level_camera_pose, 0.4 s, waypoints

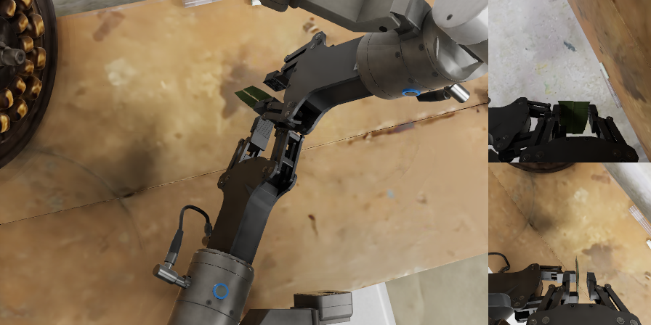R 165 743 184, -41 91 1, 37 16 91, 22. L 175 771 161, 36 16 92, -41 91 0, 35. Camera 867, 18 97 16, 98 -18 0
R541686296459591501537516591022 L544693290536516592459591500035

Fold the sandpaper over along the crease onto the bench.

R541687296459591500536516592014 L544693290536516592459591500029
